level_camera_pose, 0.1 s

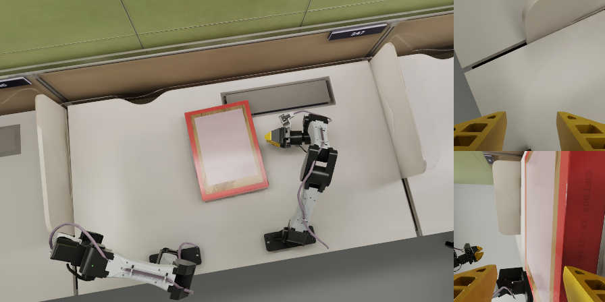R 167 1335 357, -98 20 4, 21 98 5, 53. L -460 1144 -52, -47 87 12, 25 0 97, 39. Camera 1431, 0 98 22, 100 0 0
R542834339402520504521598505053 L385786237453587512525500597039

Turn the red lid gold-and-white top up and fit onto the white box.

R542833339402520505520598505054 L385786237453587512525500597040
